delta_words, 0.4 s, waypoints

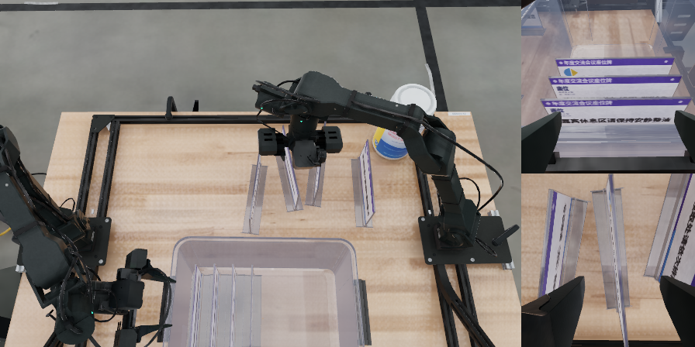R 85 871 475, -5 100 -5, -100 -5 -7, 51. L -182 848 132, 86 51 0, 0 2 -100, 79. Camera 1037, 0 90 44, 100 0 0

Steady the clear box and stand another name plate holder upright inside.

R left 8 down 18 away 22 tipaway 3 ccw 5 tipright 2 close 1 L right 1 down 7 tipaway 0 open 1
